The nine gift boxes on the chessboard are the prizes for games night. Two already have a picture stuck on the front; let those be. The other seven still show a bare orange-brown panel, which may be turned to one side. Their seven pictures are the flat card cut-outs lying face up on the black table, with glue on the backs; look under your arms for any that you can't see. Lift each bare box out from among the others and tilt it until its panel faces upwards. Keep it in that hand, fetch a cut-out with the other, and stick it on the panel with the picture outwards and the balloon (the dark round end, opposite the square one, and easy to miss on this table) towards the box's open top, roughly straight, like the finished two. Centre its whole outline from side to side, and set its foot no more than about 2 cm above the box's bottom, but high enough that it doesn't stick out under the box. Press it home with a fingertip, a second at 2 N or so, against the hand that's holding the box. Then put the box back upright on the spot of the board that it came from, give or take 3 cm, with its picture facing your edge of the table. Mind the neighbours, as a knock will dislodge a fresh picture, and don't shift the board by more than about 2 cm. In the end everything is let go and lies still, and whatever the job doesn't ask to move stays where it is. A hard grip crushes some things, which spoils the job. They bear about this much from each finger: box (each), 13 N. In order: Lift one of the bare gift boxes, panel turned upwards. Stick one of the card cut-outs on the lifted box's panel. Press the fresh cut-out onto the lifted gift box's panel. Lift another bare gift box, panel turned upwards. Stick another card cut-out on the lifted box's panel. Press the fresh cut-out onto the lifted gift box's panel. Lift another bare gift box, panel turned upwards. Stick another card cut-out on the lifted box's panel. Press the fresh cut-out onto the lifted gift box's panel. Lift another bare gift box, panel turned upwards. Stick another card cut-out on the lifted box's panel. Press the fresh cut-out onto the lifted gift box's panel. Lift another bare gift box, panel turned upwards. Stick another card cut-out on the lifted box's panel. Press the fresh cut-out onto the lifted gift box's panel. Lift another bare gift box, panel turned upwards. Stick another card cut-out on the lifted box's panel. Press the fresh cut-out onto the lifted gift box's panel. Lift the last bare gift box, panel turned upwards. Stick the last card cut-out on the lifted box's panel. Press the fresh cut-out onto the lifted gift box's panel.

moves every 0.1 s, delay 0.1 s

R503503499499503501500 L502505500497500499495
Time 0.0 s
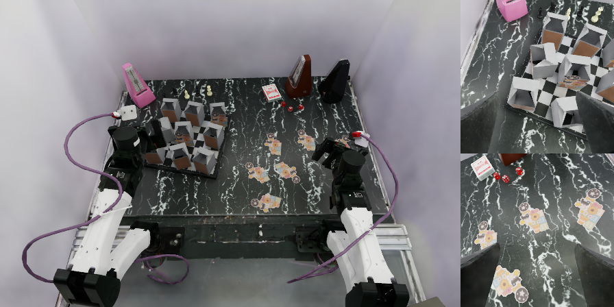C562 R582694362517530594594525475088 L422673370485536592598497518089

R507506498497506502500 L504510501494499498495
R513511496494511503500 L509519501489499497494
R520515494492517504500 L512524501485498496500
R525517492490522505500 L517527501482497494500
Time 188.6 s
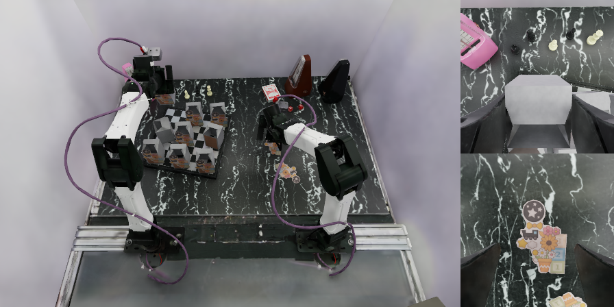C562 R538726396506579561599504485088 L428684433500558581600501499062

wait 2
L501512501498500500500
L501523502496500500500
L501537504493500500500
L501548505490500500500
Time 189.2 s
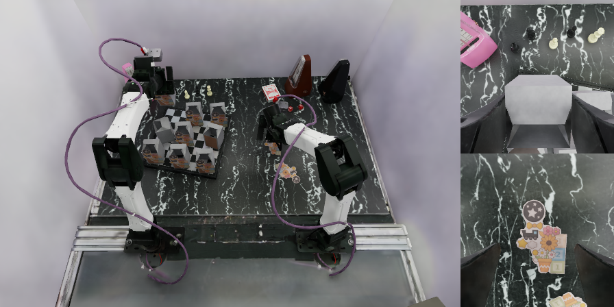C562 R538726396506579561599504485088 L428686433500560580600501499062

L501543504491500500500
L501541502492500500500
L501533501493500500500
L501527500495500500500
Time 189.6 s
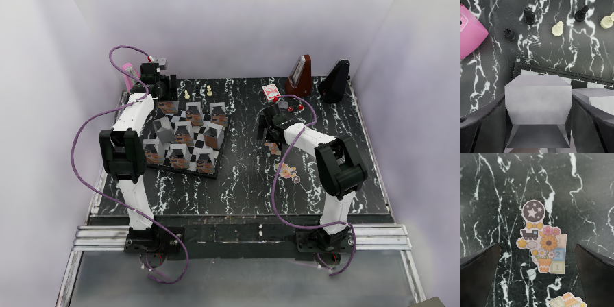C562 R538726396506579561599504485088 L428700434500568573600501499062

L501527500495500500500
L501524499495500500500
L501521499496500500500
L501518499497500500500
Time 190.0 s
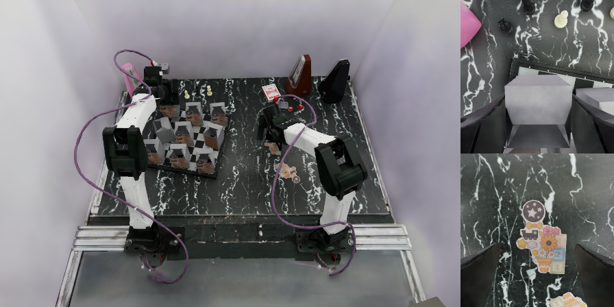C562 R538726396506579561599504485088 L428708434500572570600502499062

L501512499
L501511499498500500500
L501511499
L501514498498500500500
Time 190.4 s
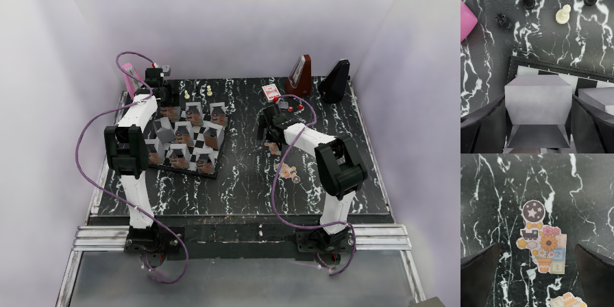C562 R538726396506579561599504485088 L428711434499573568600502499062

L501513498
L501512499498500500500
L501513498
L501512498
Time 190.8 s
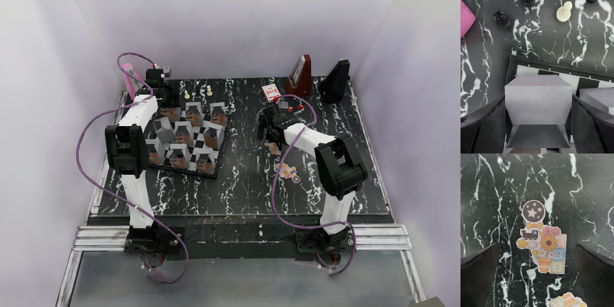C562 R538726396506579561599504485088 L428712434499574567600502499062

L501509499
L501507499
L501507499
L501507499
L501507499
L501507498
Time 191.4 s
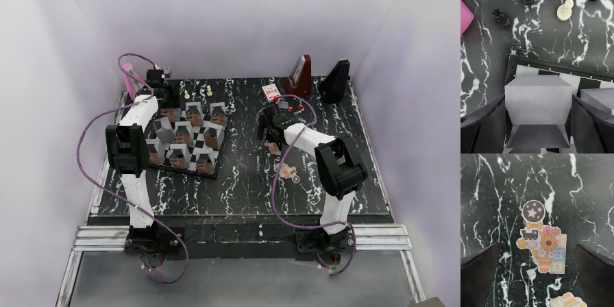C562 R538726396506579561599504485088 L428713434499574567600502499062

L501506498
L501504498
L501502499
L501502499
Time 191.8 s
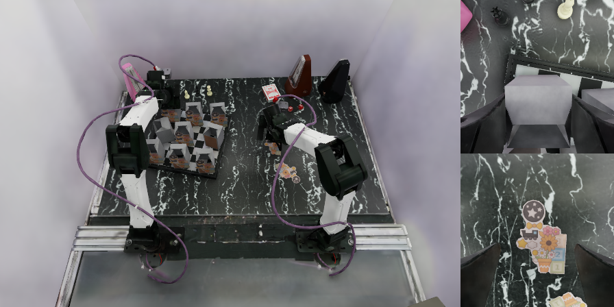C562 R538726396506579561599504485088 L428715434499574567600502499062

L501502499
L501502499
L501502498
L501502498
L501502498
L501502498
L501502498
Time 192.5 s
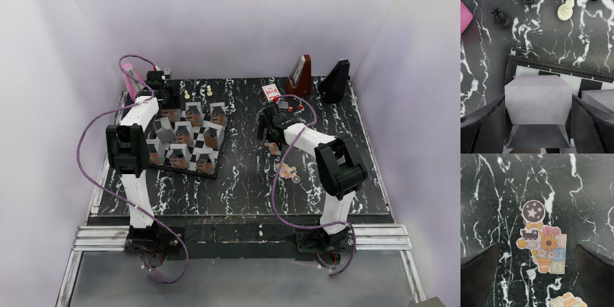C562 R538726396506579561599504485088 L428715435499574567600502499062

L501502498
L501501498
L501502498
L501501498
L501501498
L500501498
L500501498
L500501498498500500519
L500501498498500500519
L500500499499500500515
L500496504
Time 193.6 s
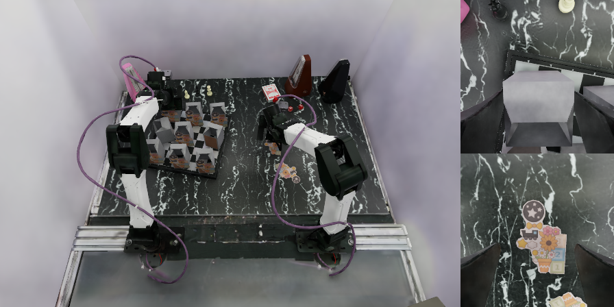C562 R538726396506579561599504485088 L428717433499576564600502499079

L500491506504500500500
L500491507504500500500
L500491507504500500500
L500490507504500500500
L500490506504500500500
L500484506505500500500
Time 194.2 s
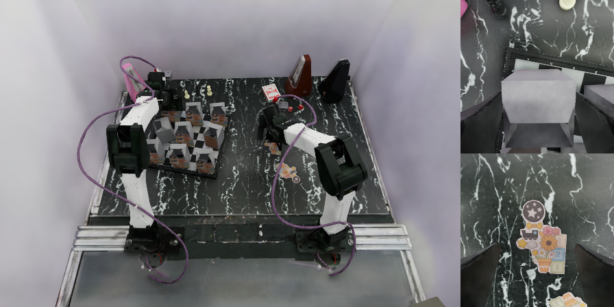C562 R538726396506579561599504485088 L428717433499577564600502499080

L500479505505500500500
L500466504508500500500
L500452503510500500500
L500436502514500500500
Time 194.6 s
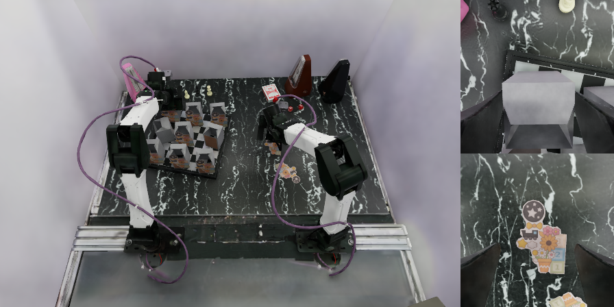C562 R538726396506579561599504485088 L428716433499576565600502499080

L500421501517500500500
L509423493515502500500
L518435486511504501500
L529456478505505502500
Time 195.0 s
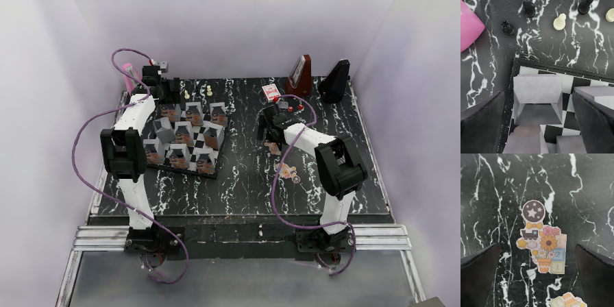C562 R538726396506579561599504485088 L428701433500568573600502499080

L538475471500507502500
L540488466496507502500
L537495463494507502500
L534494463495507501500
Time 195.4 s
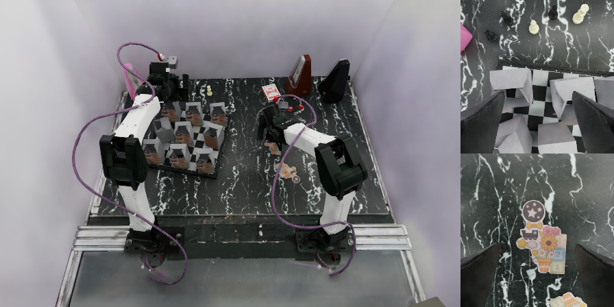C562 R538726396506579561599504485088 L441693428505566575600503491080

L533492462495507501500
L522492471497505500500
L523492471497505500506
L525495470497505500506
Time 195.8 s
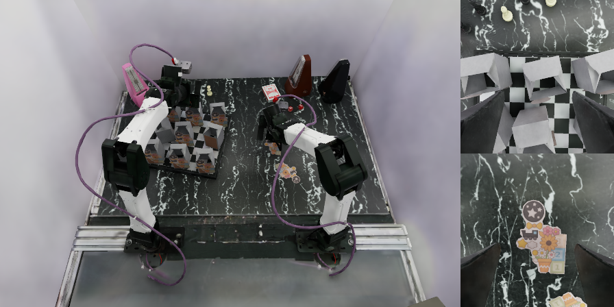C562 R538726396506579561599504485088 L451692421510569572598504482080

L530497466496507500505
L536498464496508499500
L538499464496508499500
L533502466496507499500
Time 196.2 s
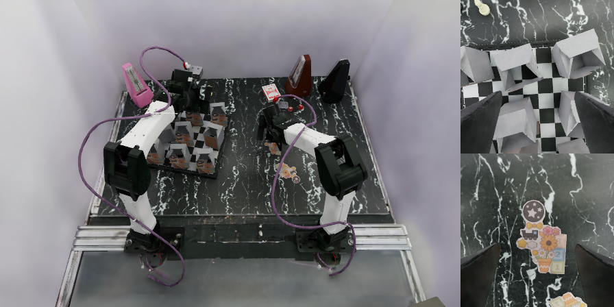C562 R538726396506579561599504485088 L462693413516570569596504473085

L521502474496504499500
L515503476496503499500
L511503478497502499500
L510504478496502500500
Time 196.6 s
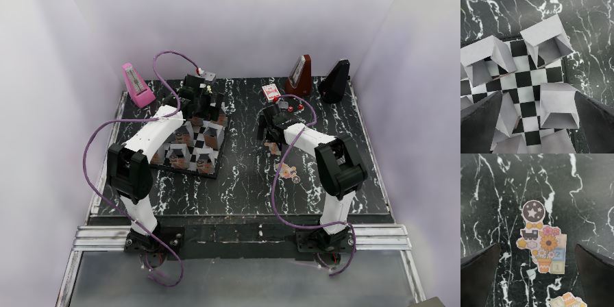C562 R538726396506579561599504485088 L471694407521572566594503467085

L510503479497502499500
L510499482498502499500
L507500483498502499500
L504499486
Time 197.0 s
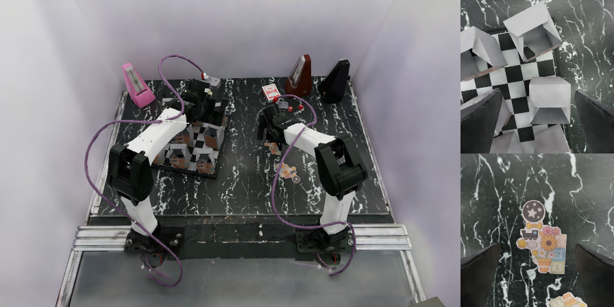C562 R538726396506579561599504485088 L475697403523574563593502464085

L504498486499501499500
L504498487499501499500
L505497487
L503496489
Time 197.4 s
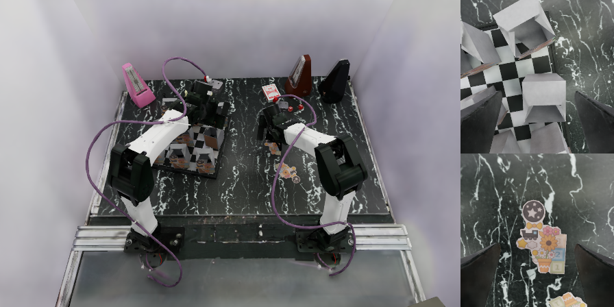C562 R538726396506579561599504485088 L477699401523576561592502462085

L501495490
L500493493
L499492494
L499492494
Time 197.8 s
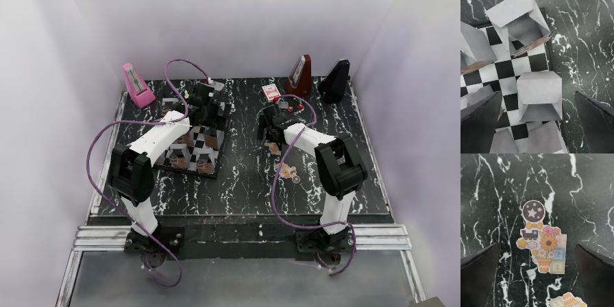C562 R538726396506579561599504485088 L478700400524576560592502461085

L499492494
L499492495
L500494497
L500498499
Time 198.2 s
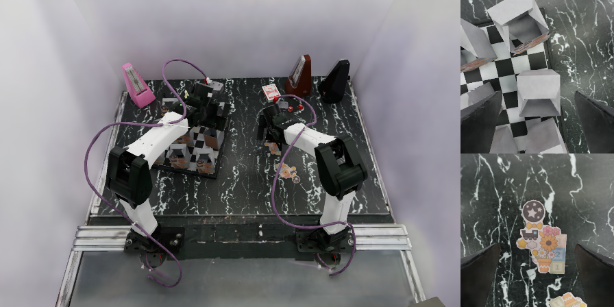C562 R538726396506579561599504485088 L478698399525575561592501462085

L500503499
L500504500
L500504500
L500503501
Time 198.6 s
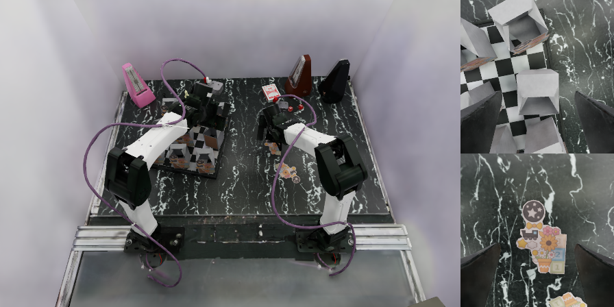C562 R538726396506579561599504485088 L478697398525575562592501462085

L500503501
L500502501
L500502501
L500502501
L500502501
L500502501
L500502500
L500502501
L500502500
L500502500
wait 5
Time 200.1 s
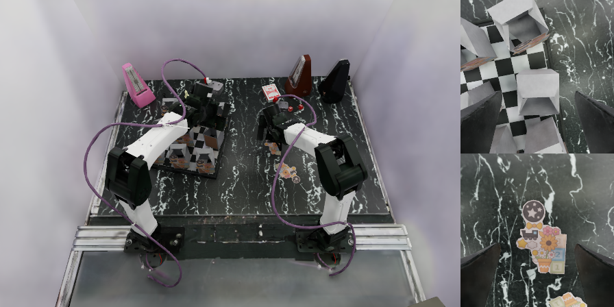C562 R538726396506579561599504485088 L478698398525575561593501462085

hold
R501503499 L500507500498501501500
R501505499499500499500 L501514501496501502500
R502510498498500499500 L501524501494501503500
R502515497496500498500 L501529501493501504500
R502515497497500498500 L501519500495501503500
R502515497497500498500 L501515500496501502500
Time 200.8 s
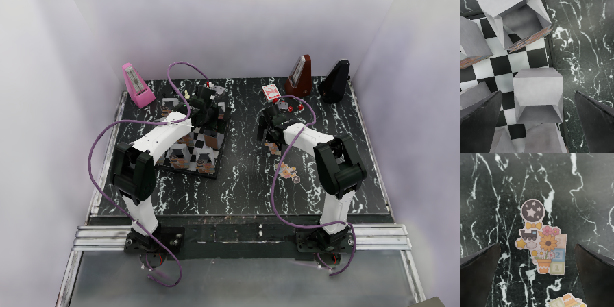C562 R538728396507580560599503485088 L478706399522580556592501462085

R502512498497500499500 L500512500496501502500
R502511498 L500513500496501502500
R502509498 L500510500497500501500
R501509498498500499500 L500507500498500501495
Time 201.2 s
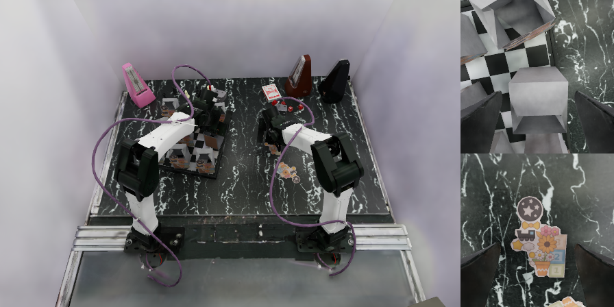C562 R539731395508581558599501485088 L478711398520582553592502462085

R501508498 L501503500499501501495
R501510497498499499500 L500504500498501501493
R501510496497499499500 L500506500498501501493
R502511495497499499500 L500506500498500501494
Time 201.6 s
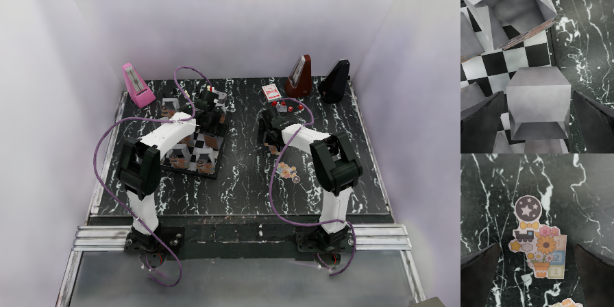C562 R539733395508582557599501485088 L478714398519584551592502462079

R502512493496499498500 L500504500
R502511493496499498500
R502510494497499499500
R502508494497499499500
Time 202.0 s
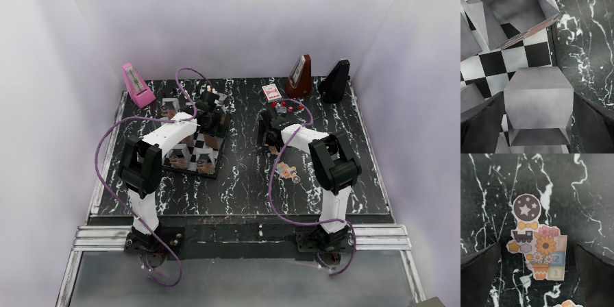C562 R539734394509582556599500485088 L478716398519584550592502462075

R501507494
R501506494
R502506495
R502506495
R501506495
R501505495
R501504495
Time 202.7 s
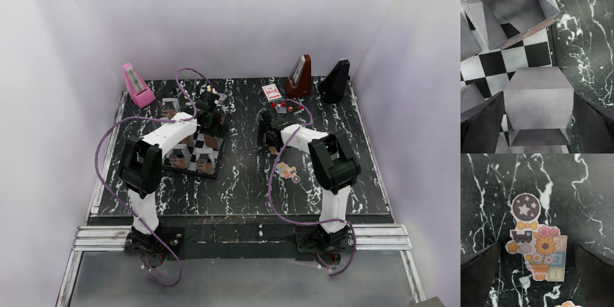C562 R539735394509583555599499485088 L478716398519584550592502462075

R501504495
R501504495498499499495 L500499500500501500495
R501504495498499499495 L501499500500500500495
R501504495498500499495 L501499500500501500493
R502504496498500499493 L500499500500501500493
R502504496498500499495 L500500500500500500493
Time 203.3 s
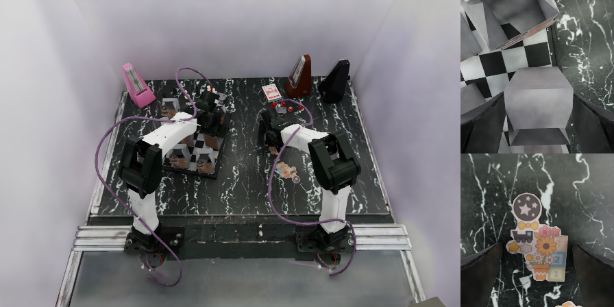C562 R539735394508583556599500486083 L478715398519584550592502462069

R502504495498500499493 L500500500499500500493
R502504496498500499493 L500500500500500500494
R502504496498500499495
R502504496498501499493
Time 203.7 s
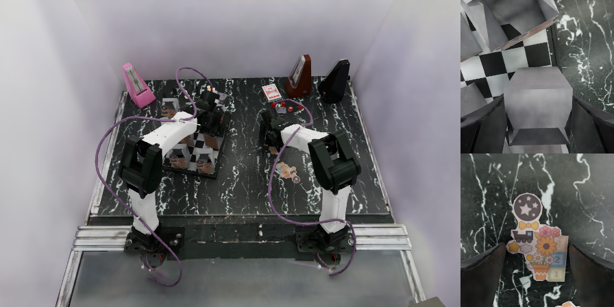C562 R539735394508583556599500486074 L478715398519585550592502462062

R502504496498501499493
R502504496498501499495 L500501499500500500507
R502504496498501499493
R502504496498501499495
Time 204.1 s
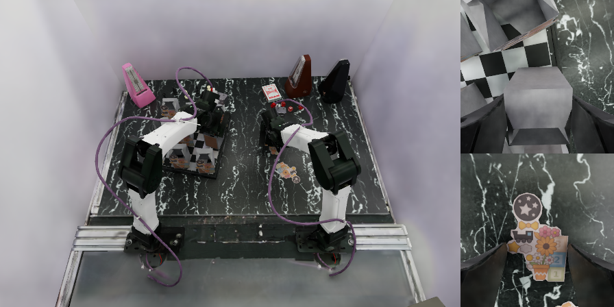C562 R539735394508583556599500486072 L478715398519585550592502462062

R502504496498501499495
R502500498500501500507 L499495498499501500500
R501497500 L499489496498501501500
R501496500501501500500 L500484491493499499500
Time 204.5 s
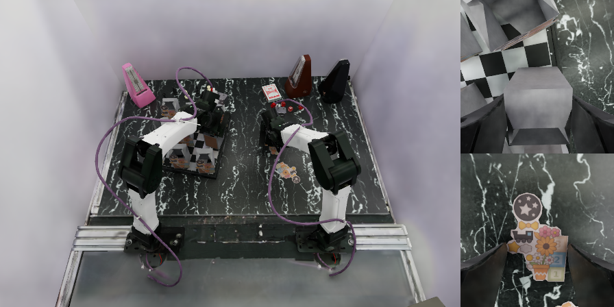C562 R539735394508583556599500486072 L478715398518585550592502462062

R501495501 L501479488488498498500
R501494501 L512480485483495495500
R501493501502501501500 L521488479477493492500
R501492501 L530498471473491491500
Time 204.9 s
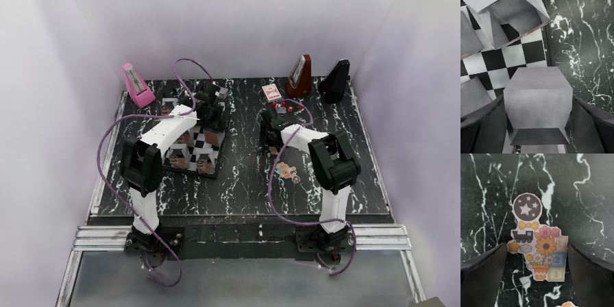C562 R539735394508583556599500486072 L480708398520587545593498463062

R501492501 L535503465470489491500
R500491501 L536502459470488491500
R500490501503501501500 L535499457470487491500
R500489501503501501500 L528500452469487492500
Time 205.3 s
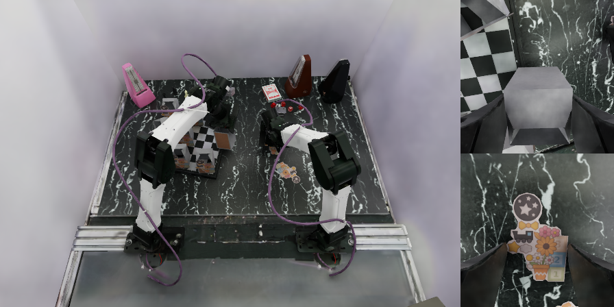C562 R539735394508583556599500486072 L490708393524593527595484472062

R500488501503501501500 L524500451469487494500
R500473499504500501500 L519501450469487495500
R501458497505498502500 L517501450469488496500
R500456497505498502500 L512500459475490497500
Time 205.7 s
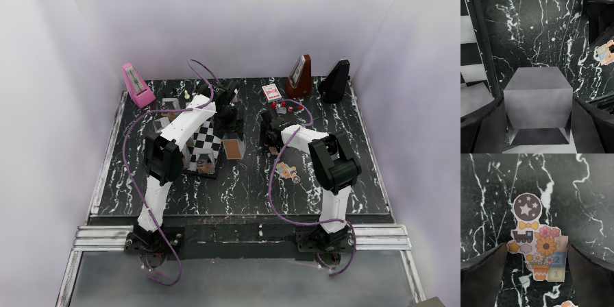C562 R539735394508583556599500486072 L497708383527596509595475484062

R498444495508497503500 L511498464477492497500
R494437495512496504500 L510498467479492498500
R493432490513495505500 L511498466479493497500
R493441495513496505500 L509498471482494498500
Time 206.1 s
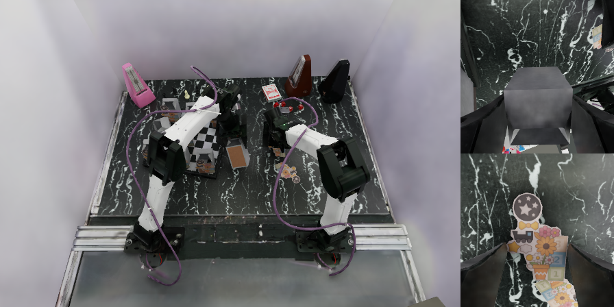C562 R542729388509584553599497487072 L500709374529596493596471496062

R490443492512495505500 L509499470482494498500
R487447487512494504500 L508501468480494499500
R487446479511494504500 L509503465477493500500
R487450486512495504500 L506504468480494500500
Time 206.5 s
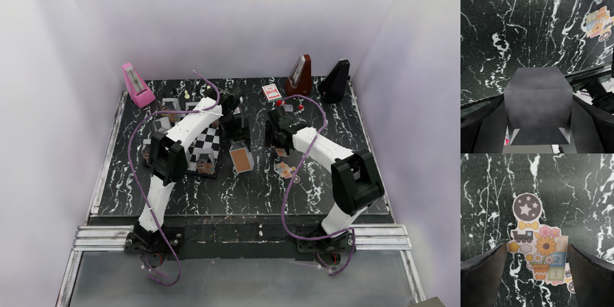C562 R542718383507582557600498490072 L503708368532594485595468503062

R488448487513495505500 L506505467478494501500
R489450485512496504500 L505505466478494501500
R490449478511495504500 L507502465477493500500
R490453484511496504500 L505502469479494500500
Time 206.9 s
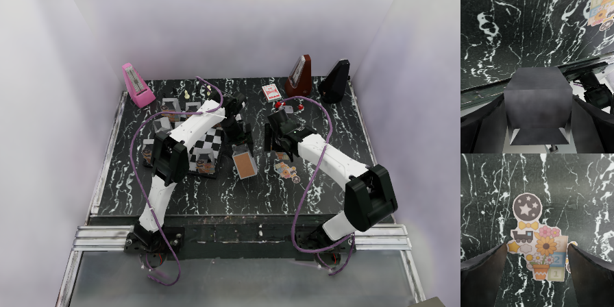C562 R539709375502580559600500497072 L506710362533591474594468511062

R491452483512496505500 L505501468478494501500
R492453480512496505500 L506499469478494501500
R491451474512495505500 L506501466476494501500
R492456481511496505500 L504502469478495502500
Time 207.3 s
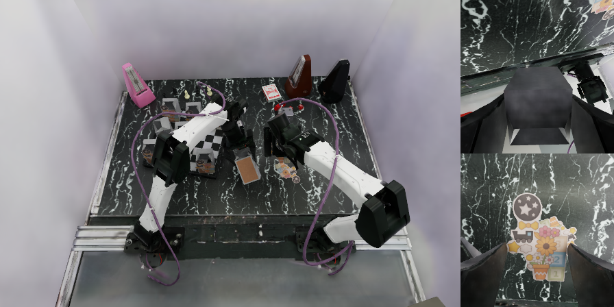C562 R537701367498579562600500503072 L508710356535587465593469518062

R492458479511495506500 L504502468477494502500
R491461476510495506500 L505500468476494502500
R488459469511493506500 L505500465474493502500
R490463478510495507500 L505498471478494502500
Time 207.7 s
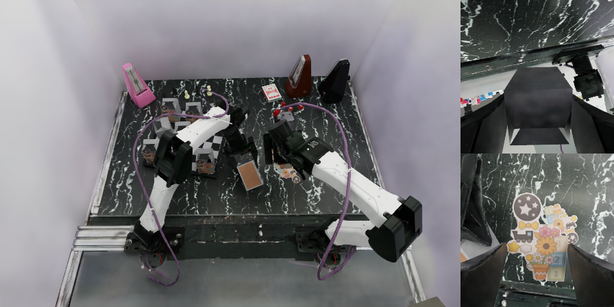C562 R534692356492576564599500513072 L510712349536581453593473525062

R489468477510494507500 L505499470478494503500
R488474474508493507500 L505499470477494504500
R484476467508491507500 L505500467475493504500
R485476475508493508500 L503499472478494504500
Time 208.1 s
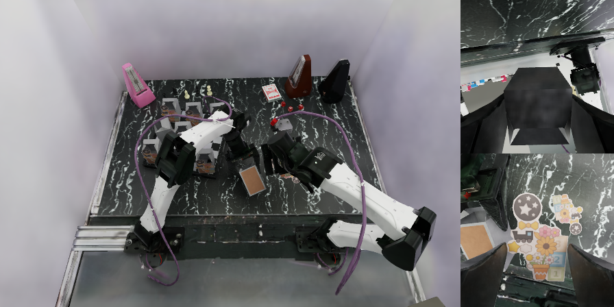C562 R532688348486575565598500521072 L511713344537576446592476530062

R484478477507494509500 L502499474479494505500
R481483476506493510500 L502498476481495505500
R477486471506491511500 L500500475480495506500
R479484476506492512500 L500500477481495506500
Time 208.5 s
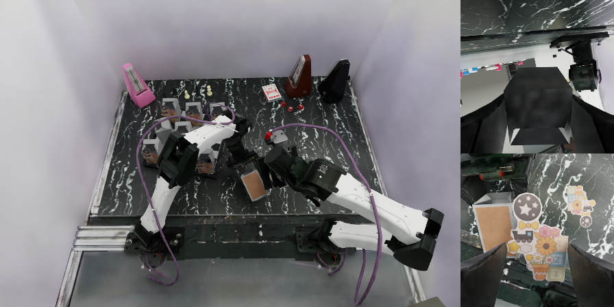C562 R527688335476574563593500536072 L512715338536569438592483535062

R482485482505495512500 L499499479482495506500
R484487488504497511500 L498497483484495505500
R484490487504496510500 L498495484485495505500
R483490488504496511500 L498495485486496504500
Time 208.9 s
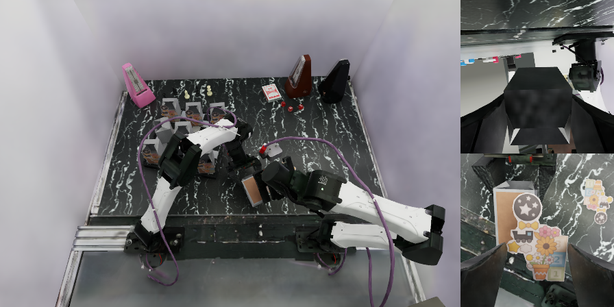C562 R523690327469574560589501545072 L512716334535566433592488537062

R485487492504498512500 L499495486487496504500
R485484496504499512500 L499494487488496504500
R484483499504500512500 L498494488488496504500
R484484499504500512500 L498494489489496503500
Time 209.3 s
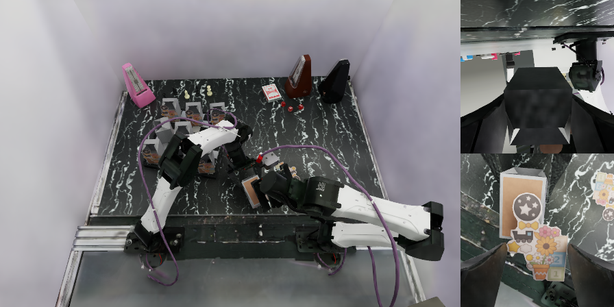C562 R522693323467575557586500550072 L512717333535564432592490538062

R485486499504500512500 L498494490489497503500
R484486499504500512500 L499493491490497503500
R483483501505500513500 L499493493491497503500
R483480503505501514500 L499495494493498503500
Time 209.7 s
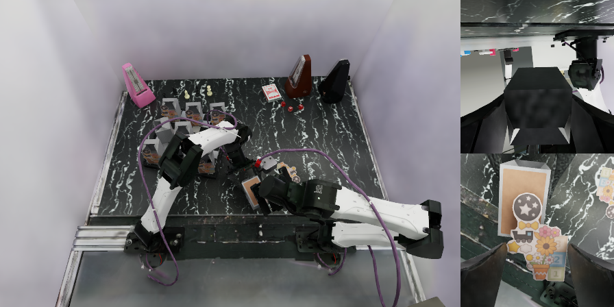C562 R522696321467577555585499552072 L512716331536562430591492540062

R483478505505502514500 L499498496495499502500
R483477506505502514500 L499500497
R483476506505502514500 L499501499
R483476505505502514500
